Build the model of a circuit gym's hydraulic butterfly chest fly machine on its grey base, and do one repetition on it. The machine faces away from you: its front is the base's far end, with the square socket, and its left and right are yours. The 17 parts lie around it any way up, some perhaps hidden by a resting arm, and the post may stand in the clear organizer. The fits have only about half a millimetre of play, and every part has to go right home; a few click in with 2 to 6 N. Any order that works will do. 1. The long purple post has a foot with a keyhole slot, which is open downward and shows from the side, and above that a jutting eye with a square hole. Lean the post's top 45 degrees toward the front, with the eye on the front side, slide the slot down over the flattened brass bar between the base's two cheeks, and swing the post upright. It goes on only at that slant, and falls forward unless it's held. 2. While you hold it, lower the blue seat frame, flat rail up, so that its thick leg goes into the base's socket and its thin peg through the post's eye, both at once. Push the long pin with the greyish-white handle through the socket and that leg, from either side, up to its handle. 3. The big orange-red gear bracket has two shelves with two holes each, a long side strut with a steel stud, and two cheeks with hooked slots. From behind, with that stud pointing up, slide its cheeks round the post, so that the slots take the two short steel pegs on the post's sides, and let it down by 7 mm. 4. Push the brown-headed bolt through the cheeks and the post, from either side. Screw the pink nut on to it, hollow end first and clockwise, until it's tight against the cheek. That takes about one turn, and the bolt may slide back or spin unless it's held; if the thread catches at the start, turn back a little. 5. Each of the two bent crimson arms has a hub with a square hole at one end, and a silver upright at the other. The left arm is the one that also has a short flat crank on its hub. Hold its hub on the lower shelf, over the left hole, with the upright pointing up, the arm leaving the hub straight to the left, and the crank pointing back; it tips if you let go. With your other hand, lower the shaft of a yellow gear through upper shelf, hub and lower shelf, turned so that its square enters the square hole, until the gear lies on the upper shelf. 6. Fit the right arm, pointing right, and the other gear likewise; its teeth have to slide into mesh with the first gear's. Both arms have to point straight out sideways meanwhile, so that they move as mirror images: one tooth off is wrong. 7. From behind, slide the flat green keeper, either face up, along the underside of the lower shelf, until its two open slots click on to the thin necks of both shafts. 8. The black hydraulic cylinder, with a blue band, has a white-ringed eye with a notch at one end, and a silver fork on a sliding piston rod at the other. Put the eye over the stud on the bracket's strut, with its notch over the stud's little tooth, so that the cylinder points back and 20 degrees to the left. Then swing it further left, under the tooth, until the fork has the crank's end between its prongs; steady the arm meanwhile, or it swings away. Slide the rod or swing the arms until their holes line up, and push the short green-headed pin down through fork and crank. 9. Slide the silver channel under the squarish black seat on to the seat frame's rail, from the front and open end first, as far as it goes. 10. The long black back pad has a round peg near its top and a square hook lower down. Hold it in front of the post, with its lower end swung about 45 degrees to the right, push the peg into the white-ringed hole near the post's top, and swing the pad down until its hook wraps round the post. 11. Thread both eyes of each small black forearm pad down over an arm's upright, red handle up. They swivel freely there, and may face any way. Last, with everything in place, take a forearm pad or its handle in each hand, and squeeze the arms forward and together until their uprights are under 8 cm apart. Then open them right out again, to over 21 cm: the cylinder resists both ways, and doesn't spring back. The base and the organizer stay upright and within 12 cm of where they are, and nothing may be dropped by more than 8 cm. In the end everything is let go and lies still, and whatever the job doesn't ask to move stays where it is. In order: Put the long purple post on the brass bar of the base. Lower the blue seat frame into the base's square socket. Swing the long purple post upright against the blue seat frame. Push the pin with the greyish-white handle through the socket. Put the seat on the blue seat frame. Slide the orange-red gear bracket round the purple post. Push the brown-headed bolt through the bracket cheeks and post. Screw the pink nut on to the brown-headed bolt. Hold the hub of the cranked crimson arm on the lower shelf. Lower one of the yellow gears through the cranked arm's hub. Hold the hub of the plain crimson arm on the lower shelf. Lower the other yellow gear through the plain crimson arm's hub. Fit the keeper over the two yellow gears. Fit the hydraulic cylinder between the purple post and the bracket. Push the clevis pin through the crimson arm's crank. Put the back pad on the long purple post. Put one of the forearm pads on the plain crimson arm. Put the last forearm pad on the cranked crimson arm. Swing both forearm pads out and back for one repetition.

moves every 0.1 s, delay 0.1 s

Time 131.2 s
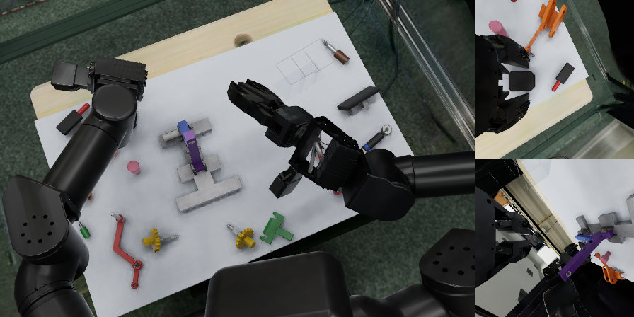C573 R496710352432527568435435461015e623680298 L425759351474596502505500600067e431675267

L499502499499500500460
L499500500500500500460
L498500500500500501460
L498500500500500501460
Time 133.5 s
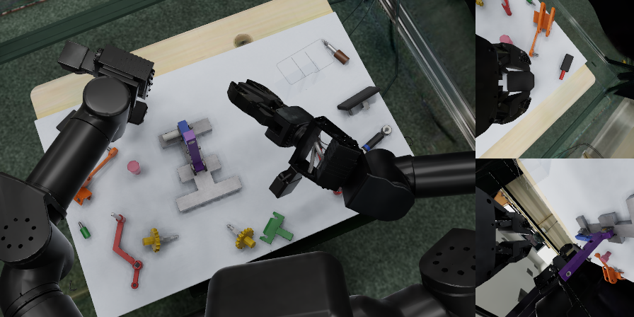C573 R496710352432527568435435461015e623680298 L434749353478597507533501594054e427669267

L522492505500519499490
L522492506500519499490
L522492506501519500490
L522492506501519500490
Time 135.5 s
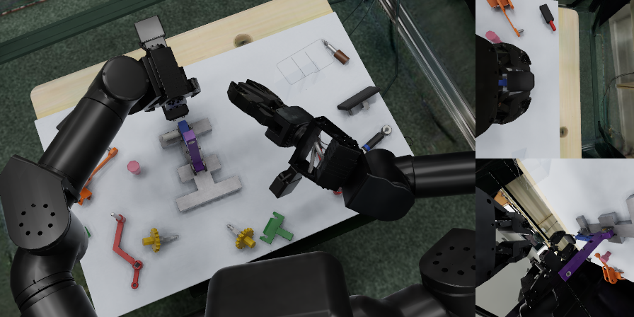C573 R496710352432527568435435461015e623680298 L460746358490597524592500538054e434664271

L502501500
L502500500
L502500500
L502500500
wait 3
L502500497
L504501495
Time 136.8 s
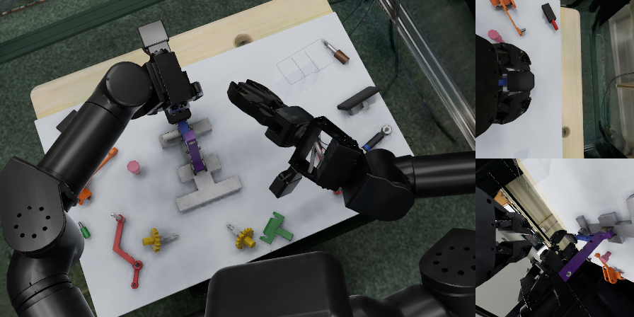C573 R496710352432527568435435461015e623680298 L461746356490596524592500538054e432664270

L503500494
L503500496
L501501498
hold
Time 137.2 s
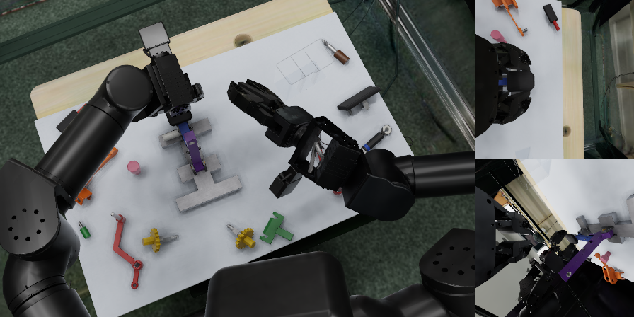C573 R496710352432527568435435461015e623680298 L462746355490596524592500538054e430665270

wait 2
L503501493
L505501488
L506501485
L506500485
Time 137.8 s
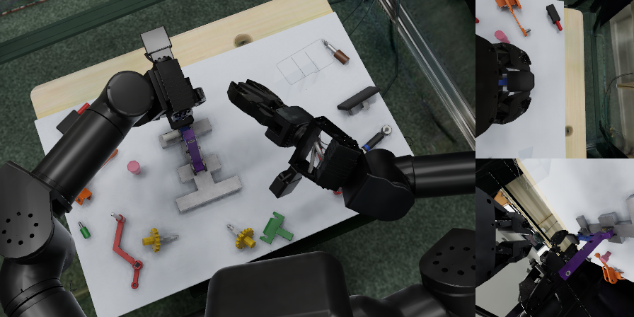C573 R496710352432527568435435461015e623680298 L463746352490596524592500539054e428665268

L506500486
L505501487
L503501491
L503501493
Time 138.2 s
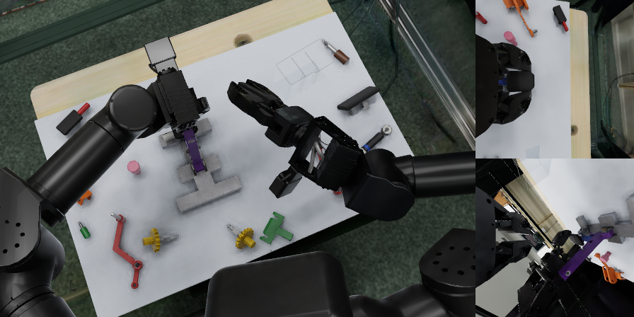C573 R496710352432527568435435461015e623680298 L465746347490596524592500538054e424666265

L503501492
L503501492
L503501492e498495499
L502501494e499493500
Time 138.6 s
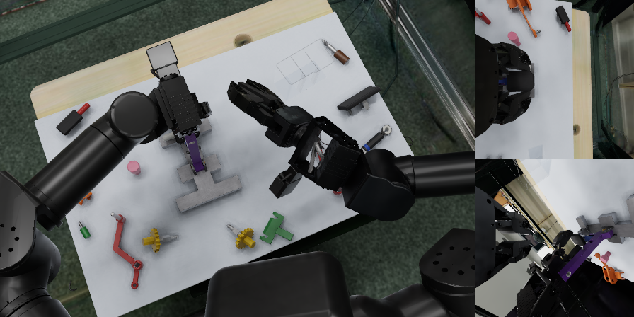C573 R496710352432527568435435461015e623680298 L466746345490596524592500539054e423666264

L502501494
L502501495
L502501495
L501501496
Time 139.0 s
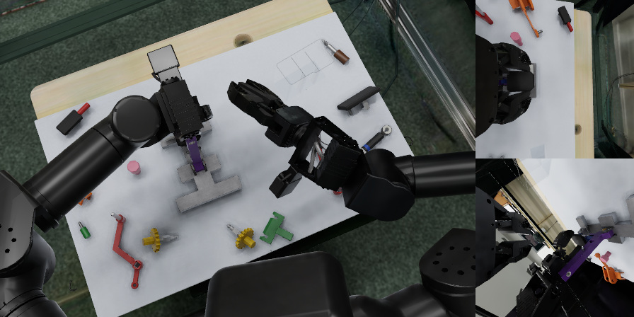C573 R496710352432527568435435461015e623680298 L467746343490596525592500539054e422665264

L501501497
L501501497
L501501497
L501501497
L501501497
L501501497
L501501497
L501501497
L501501497
L501501497
L501501497
L501501497
L501501498499500500514
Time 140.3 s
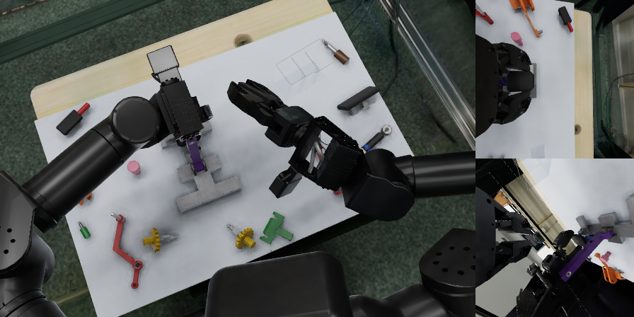C573 R496710352432527568435435461015e623680298 L467746343490596525592500539054e421665264

L500500500500500500511
L500500500500500500509
L500499500
hold
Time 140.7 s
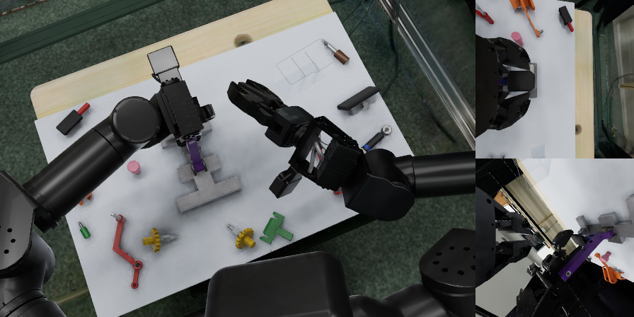C573 R496710352432527568435435461015e623680298 L467746343490596524592500539063e421665264

hold
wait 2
L500492499
L501485497
L502479498
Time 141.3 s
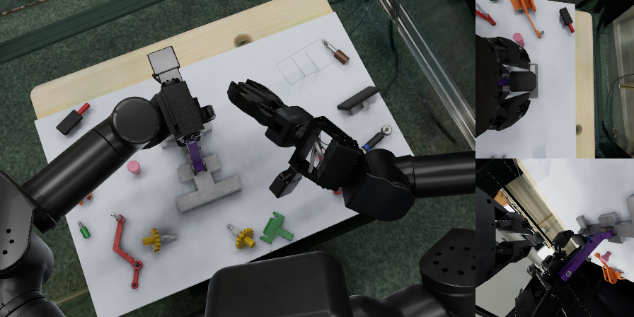C573 R496710352432527568435435461015e623680298 L467744342490597524592500539064e421664263

L502479498
L502479498
L502479497e496483498
L502479497e496481498
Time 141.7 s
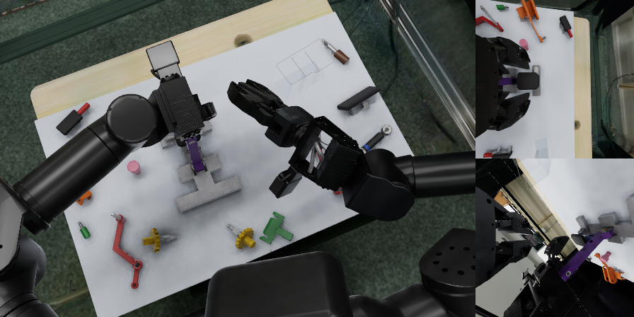C573 R496710352432527568435435461015e623680298 L468737340490597524592500539064e420661263

L500479497
L488473512498507501508
L477464527497514501508
L469465528499512501507
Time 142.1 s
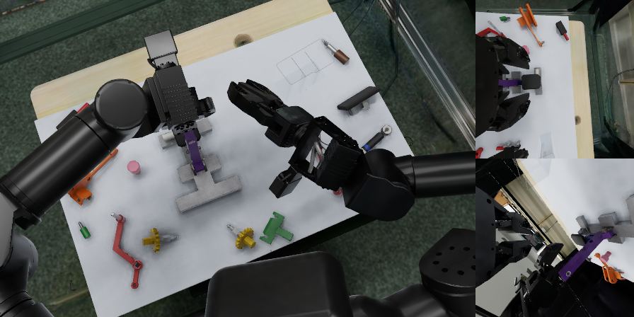C573 R496710352432527568435435461015e623680298 L468730340491597522594501534065e420655263

L470474517498510501500
L469481511497510501500
L480487508499506501500
L477490503499506501500
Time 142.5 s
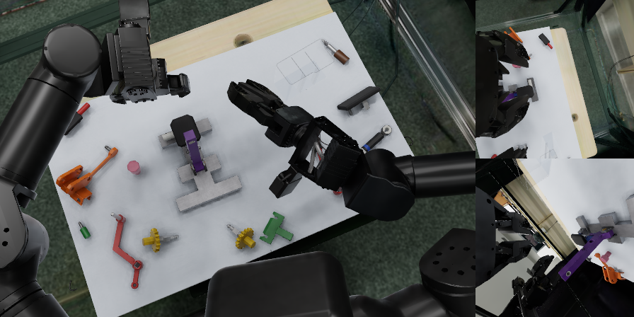C573 R496710352432527568435435461015e623680298 L454718348494598520599503516072e427647267

L471491498498510500500
L463488500498509501500
L477491501499505501500
L480493497499506500500
